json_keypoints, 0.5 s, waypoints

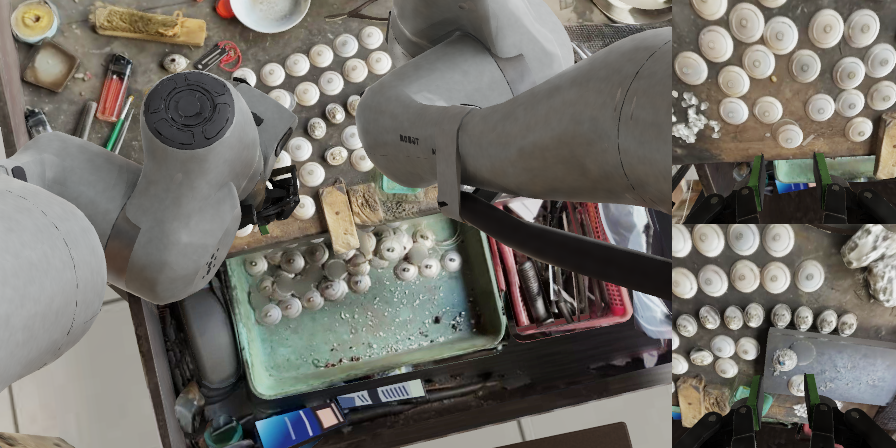R 500 -91 55, -2 1 -100, 32 -95 -1, 40. L 391 114 37, -1 -1 -100, 13 -99 1, 46. Camera 118 30 1101, 24 -2 -97, -8 -100 0
{"right": {"points": [502.2, -91.9, 174.6, 490.7, -62.8, 55.0, 510.1, -119.2, 54.3]}, "left": {"points": [392.5, 115.5, 157.0, 395.6, 81.2, 37.3, 386.8, 147.1, 36.7]}}

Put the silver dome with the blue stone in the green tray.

{"right": {"points": [505.5, -88.9, 174.8, 495.9, -60.4, 54.8, 515.0, -117.4, 54.8]}, "left": {"points": [397.7, 113.4, 156.0, 402.1, 80.1, 36.1, 393.3, 145.6, 35.8]}}
